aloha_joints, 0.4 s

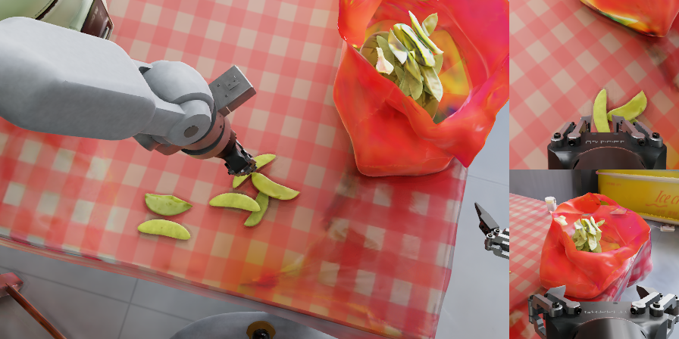R joints -121 73 71 136 21 -33 -38, 300 -338 177, 79 22 -58, 26 -96 -1, 102. L joints 143 69 -63 -103 -117 20 -5, 387 24 40, 5 -30 -95, -82 -55 14, 31. Camera 96 14 1021, 27 0 -96, 0 -100 0
[2.498, 1.206, -1.102, -1.800, -2.049, 0.356, -0.086, 0.31, -2.106, 1.269, 1.247, 2.367, 0.363, -0.575, -0.657, 1.00]

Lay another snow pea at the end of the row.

[2.506, 1.231, -1.101, -1.774, -2.040, 0.349, -0.075, 0.30, -2.106, 1.269, 1.247, 2.367, 0.363, -0.575, -0.657, 1.00]
